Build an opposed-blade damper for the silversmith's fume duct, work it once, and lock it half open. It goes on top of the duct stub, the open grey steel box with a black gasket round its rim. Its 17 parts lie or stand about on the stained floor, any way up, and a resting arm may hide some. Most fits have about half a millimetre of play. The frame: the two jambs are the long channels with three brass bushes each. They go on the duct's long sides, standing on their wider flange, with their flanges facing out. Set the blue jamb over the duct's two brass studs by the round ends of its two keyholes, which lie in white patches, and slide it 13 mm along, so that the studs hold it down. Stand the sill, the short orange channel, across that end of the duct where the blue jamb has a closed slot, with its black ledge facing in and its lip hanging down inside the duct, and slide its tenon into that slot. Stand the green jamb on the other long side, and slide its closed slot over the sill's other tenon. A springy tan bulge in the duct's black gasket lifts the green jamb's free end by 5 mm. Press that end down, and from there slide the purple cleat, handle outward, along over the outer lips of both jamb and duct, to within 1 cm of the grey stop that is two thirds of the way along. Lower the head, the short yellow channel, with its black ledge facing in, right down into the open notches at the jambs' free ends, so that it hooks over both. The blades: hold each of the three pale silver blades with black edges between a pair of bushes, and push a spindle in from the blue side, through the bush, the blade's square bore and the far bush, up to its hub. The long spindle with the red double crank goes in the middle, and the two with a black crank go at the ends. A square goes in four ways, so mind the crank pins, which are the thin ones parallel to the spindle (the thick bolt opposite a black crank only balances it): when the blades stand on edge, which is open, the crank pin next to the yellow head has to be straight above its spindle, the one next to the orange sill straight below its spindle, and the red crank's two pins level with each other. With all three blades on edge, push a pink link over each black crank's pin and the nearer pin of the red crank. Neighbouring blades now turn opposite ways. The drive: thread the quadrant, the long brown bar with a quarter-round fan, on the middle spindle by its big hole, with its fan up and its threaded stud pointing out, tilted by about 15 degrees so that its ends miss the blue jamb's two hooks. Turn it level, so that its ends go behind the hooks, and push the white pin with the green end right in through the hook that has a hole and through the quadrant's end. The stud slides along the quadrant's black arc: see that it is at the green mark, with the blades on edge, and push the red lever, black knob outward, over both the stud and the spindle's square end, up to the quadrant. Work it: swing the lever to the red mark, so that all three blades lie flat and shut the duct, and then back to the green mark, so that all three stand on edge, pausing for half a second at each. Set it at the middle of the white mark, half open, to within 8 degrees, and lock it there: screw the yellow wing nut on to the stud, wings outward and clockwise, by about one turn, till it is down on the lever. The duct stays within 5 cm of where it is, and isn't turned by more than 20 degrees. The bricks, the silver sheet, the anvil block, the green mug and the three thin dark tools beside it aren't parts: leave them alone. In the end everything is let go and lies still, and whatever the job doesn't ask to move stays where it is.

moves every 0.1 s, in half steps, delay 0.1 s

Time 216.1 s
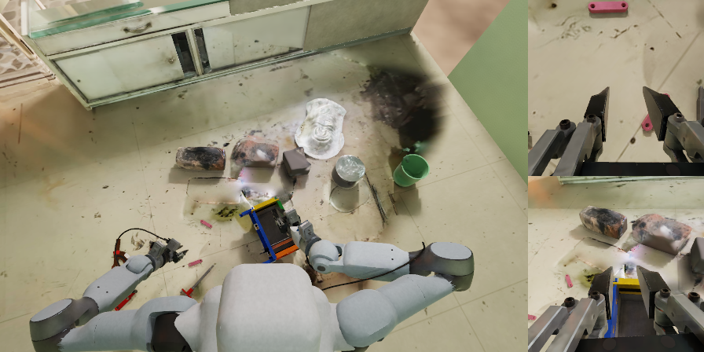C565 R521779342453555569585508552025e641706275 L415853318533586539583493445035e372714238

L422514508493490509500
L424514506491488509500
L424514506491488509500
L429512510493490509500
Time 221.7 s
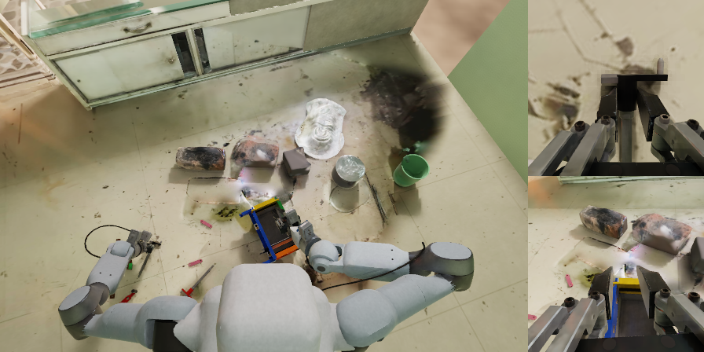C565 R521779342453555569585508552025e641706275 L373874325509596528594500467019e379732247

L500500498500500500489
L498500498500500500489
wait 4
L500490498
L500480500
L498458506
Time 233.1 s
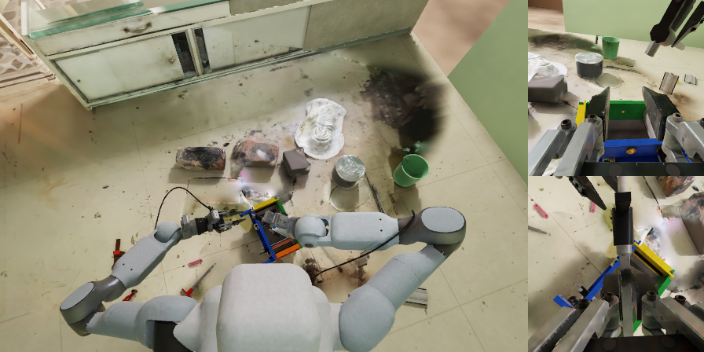C565 R513784330462587531533482593010e626684300 L491791337595521525527493404033e379732250

R507538512494472472490e421420562 L489502483520522525500
R512542521496476474490e418426556 L491504485518518523500
R512540521498480478490 L493502485517516519500
R510536519496484480490 L495502484515516517500
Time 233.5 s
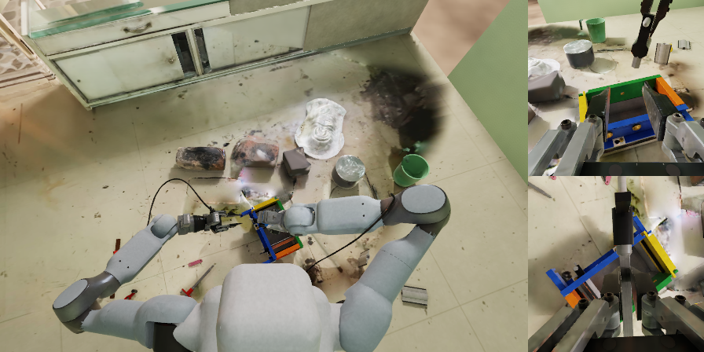C565 R514792332472594522512481597010e612672310 L488792334593534516513510401033e377727251

R507532515497486482490e428454534 L495502486513514515500
R505518514499492490490e438448523 L498500494507508510500
R509516511499492490490
R509518507497492490490
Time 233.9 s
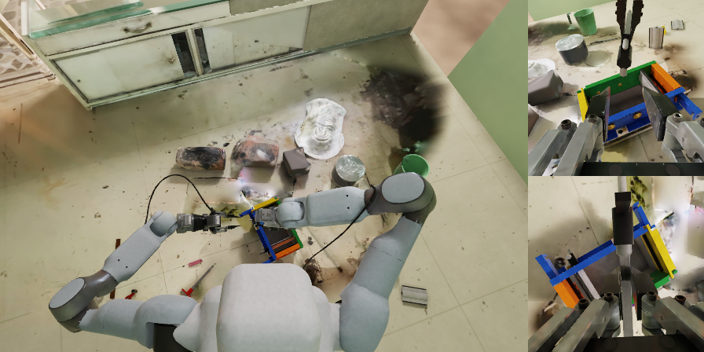C565 R515796334478596518503482598010e600665315 L488792332591540512507516401033e377725252

R505514508497494492490e447464512
R505514508498496494490e441456511
R507514510499494492490
R509514507499496492490
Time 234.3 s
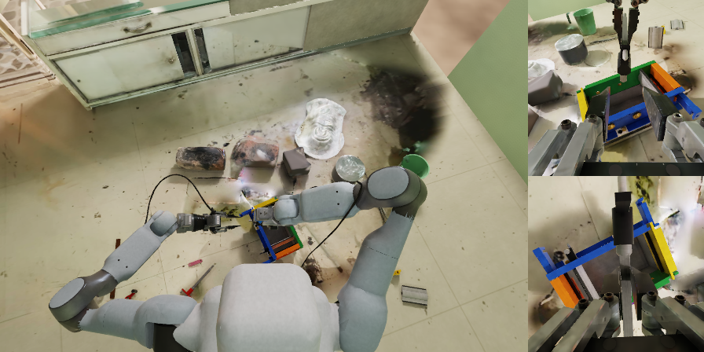C565 R515799335482597516498483599010e591659317 L488792332591540512506516401033e377725252

R506512506499494492490e448472506
R504516504497494492490e440470507
R507510508500496494490
R506504506
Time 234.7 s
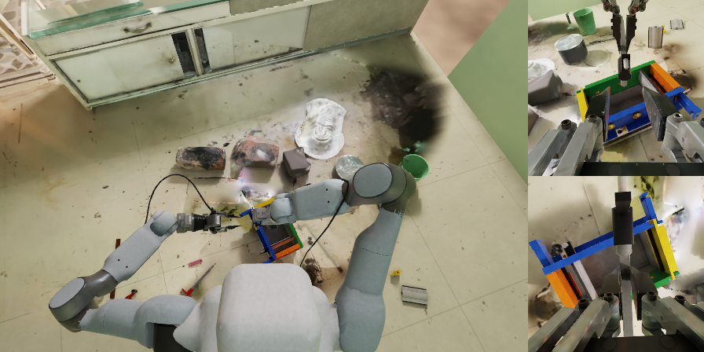C565 R515801336485598515493484598010e584656319 L488792332591540512506516401033e377725252

R504502500
hold
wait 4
L524510504
L549520508
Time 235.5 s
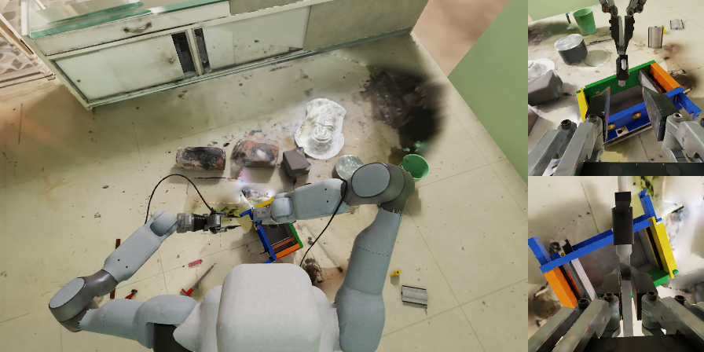C565 R515801336485598515493484598010e583656319 L489793332591541512506516401033e378727253

L561522509500498496500
L549520510
L535518507
L529514508
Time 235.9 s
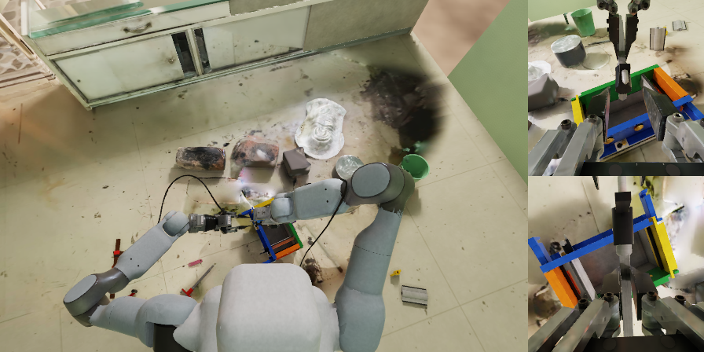C565 R515801336485598515493484598010e583656319 L499797333591539512506515401033e382734255

L525512508
L521510506
L515506507
L512506505
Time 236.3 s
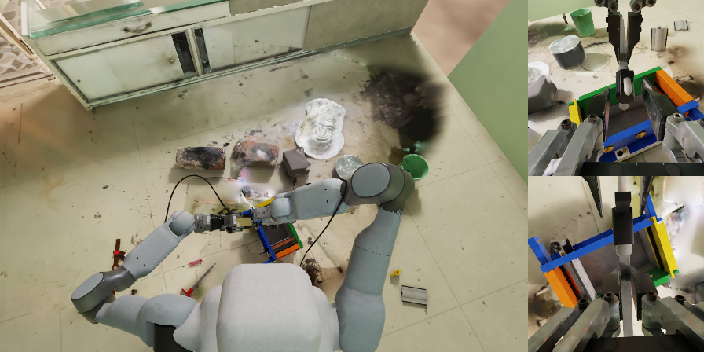C565 R515801336485598515493484598010e583656319 L504799334591539512506515401033e384738257

L512506505
L512508505
L513506507
L510504505
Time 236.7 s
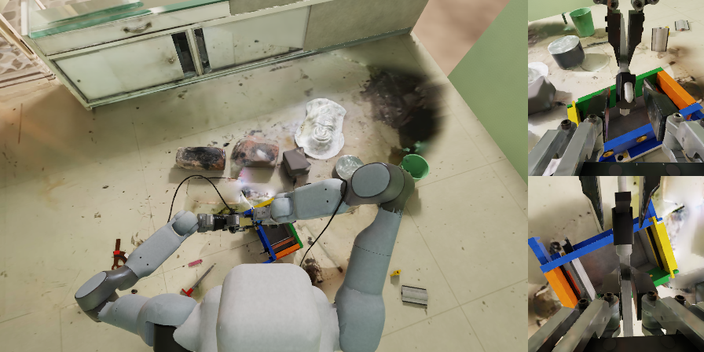C565 R515801336485598515493484598010e583656319 L506800334591539512506515401033e385739258

L504502504
hold
hold
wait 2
L500500502502500500466
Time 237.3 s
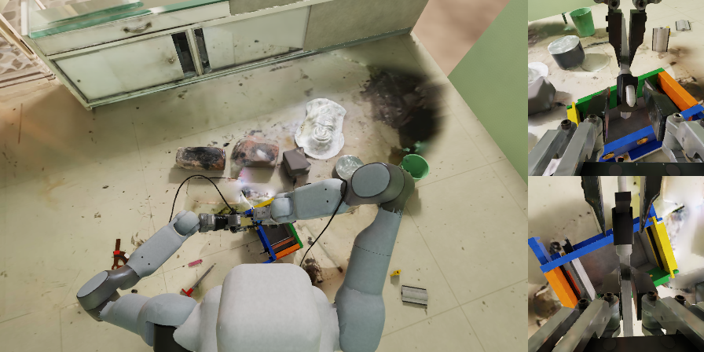C565 R515801336485598515493484598010e583656319 L507801335591539512507516401033e386740258

L500500502500500500466
L500500500500500500477
L500500500500500500481
L500500500500500500481
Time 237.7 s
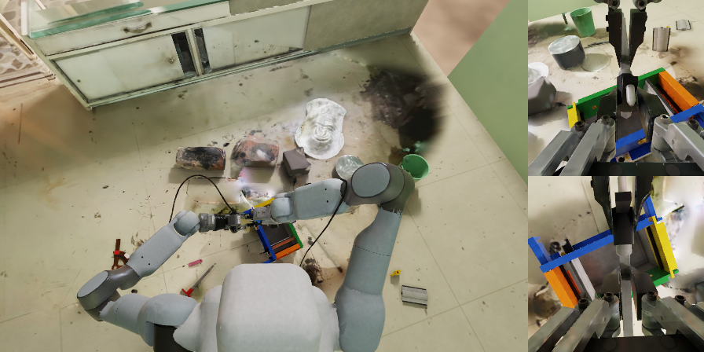C565 R516801336485598515493484598010e583656319 L507801335591539512507516401019e386740258

L500500500500500500481
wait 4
R500500500500500500516
R500500500500500500516
R500500500500500500514
Re490492499
R502492500e490482495
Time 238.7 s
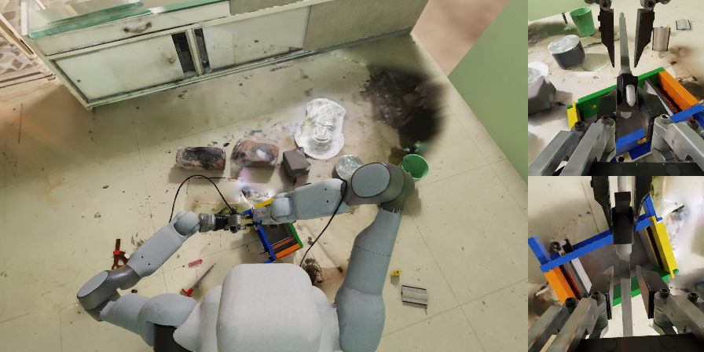C565 R515801336485598515493484599025e583655318 L507801335591539512507516401019e386740258

R506484500
R508464495
R509448491
R508434495
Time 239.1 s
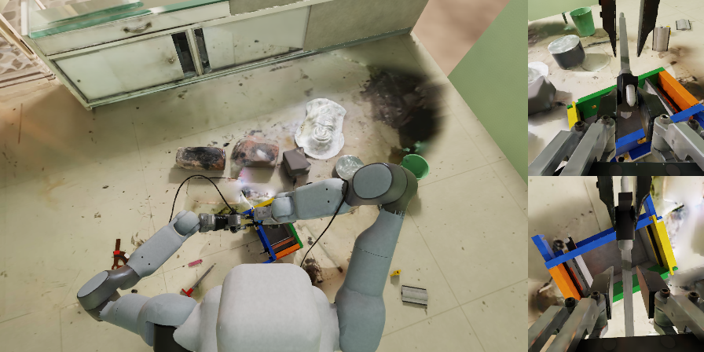C565 R517795335486598515493484599025e583649315 L507801335591539512507516401019e386740258

R505430492e503432456
R502456496e494452470
R504484502
R504502500
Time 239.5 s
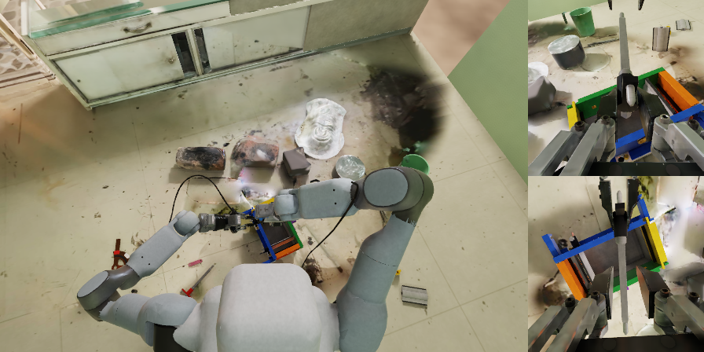C565 R518786334485598515493484598025e585642310 L507801335591539512507516401019e386740258

hold
hold
R517508493501488512496
R535516485502476522500
R556524476498474524500
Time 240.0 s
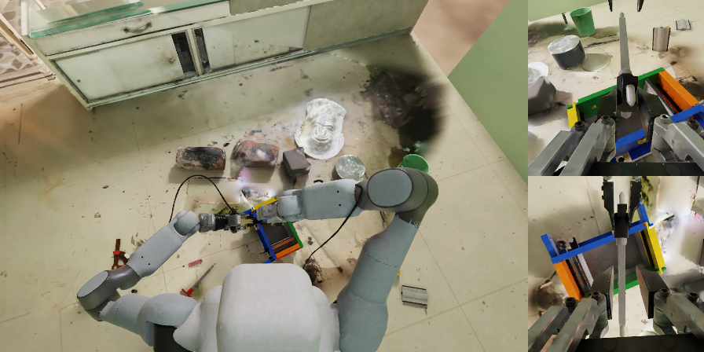C565 R520788333476596515485482597022e591643308 L507801335591539512507516401019e386740258

R552524476498472526500
R554526478502476528500
R556528478502478528500
R558530477504480530500
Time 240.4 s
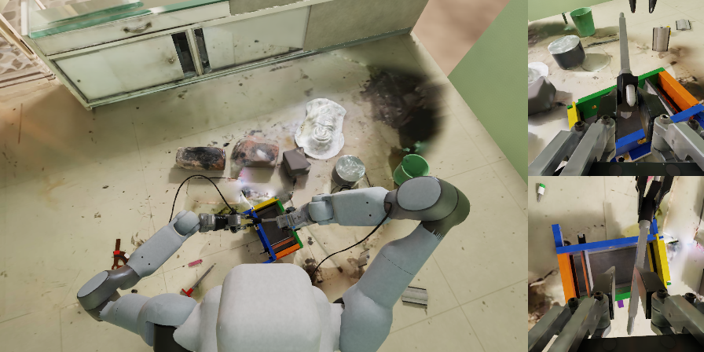C565 R529792328454589508469475592022e608649302 L507801335591539512507516401019e386740258

R563530481508484531500
R567532479510490531500
R569532479512494531500
R569532481514498529500
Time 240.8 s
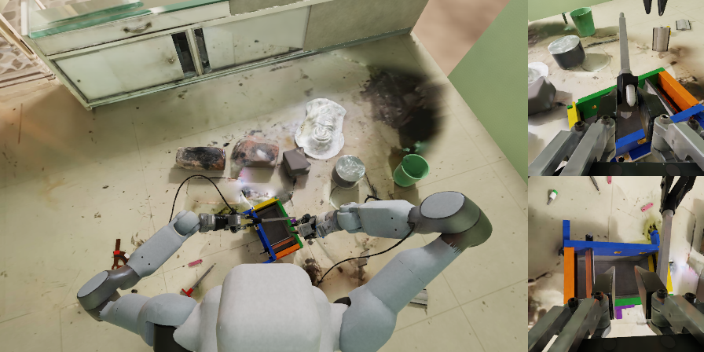C565 R540797324434575509466460585022e625660292 L507801335591539512507516401019e386740258

R569534481516504527500
R567534481518508523500e576580416
R569534479518512521500e567578409
R565530485519516517500
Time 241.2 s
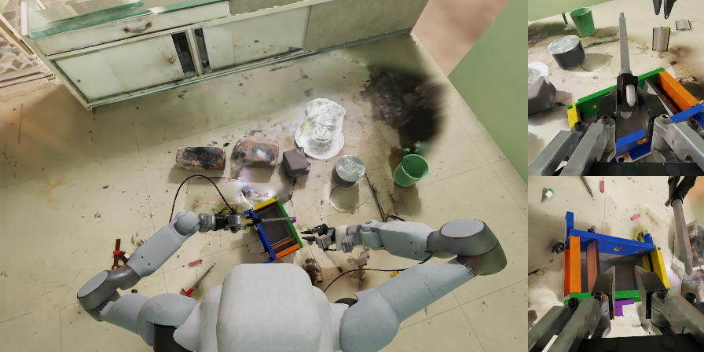C565 R553803319423560519476444579022e639674278 L507801335591539512507516401019e386740258

R565530485521518510500
R565530483520520504500
R567530481520522500500
R565530479522524494500
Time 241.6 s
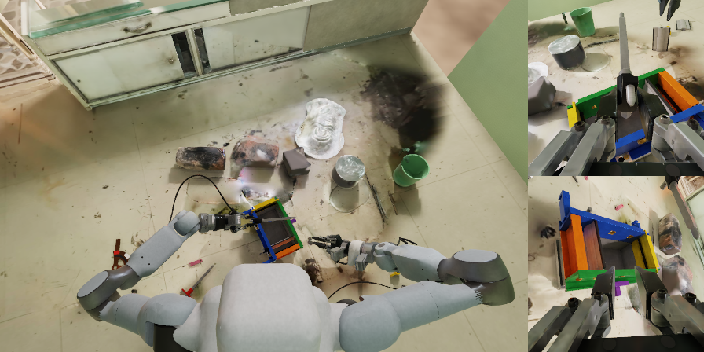C565 R566809316424552538488431571022e646684262 L507801335591539512507516401019e386740258

R564532477519524488500
R562530475517520483500
R562528475516518477500
R561526479516516471500e494540322
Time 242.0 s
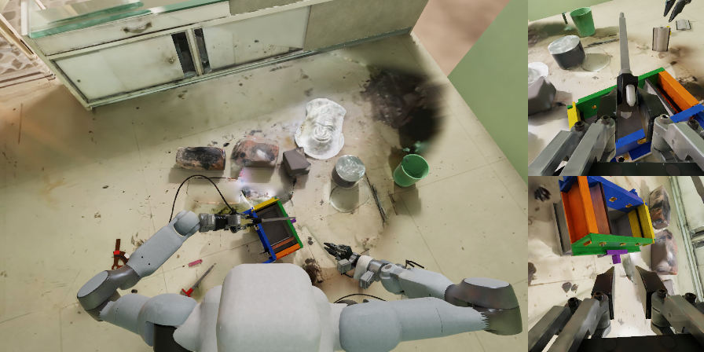C565 R580815312438555556489423563022e649687250 L507801335591539512507516401019e386740258

R554526476513512467500e487542306
R552522478511510465500e482550289
R548524474509508463500e478554265
R546528468507506463500e481566223
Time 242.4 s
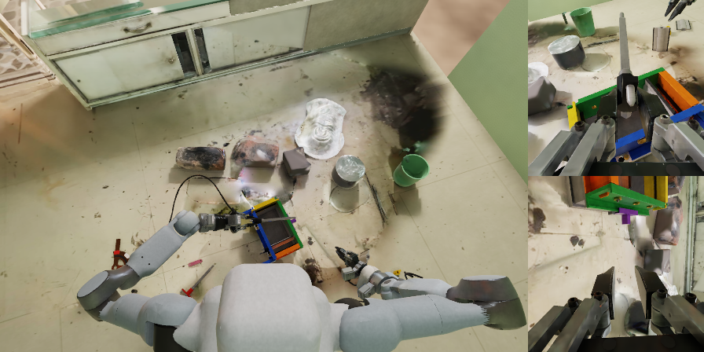C565 R592820308459563566472422556022e648686252 L507801335591539512507516401019e386740258

R548526470507508465500e480570197
R550526474507506463500e480566197
R548524476505502463500e478562211
R547522480505498463500e478552241
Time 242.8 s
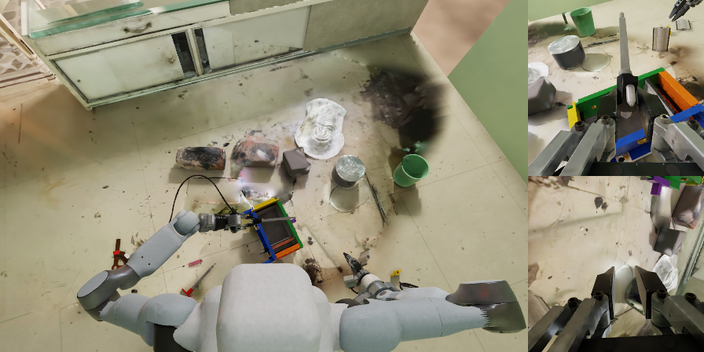C565 R603826303478568570453430554022e649688247 L507801335591539512507516401019e386740258

R545520482503494462500e476548263
R545520484501492462500e475540287
R541516487499490464500e475536307
R557514486499490460500e476528343
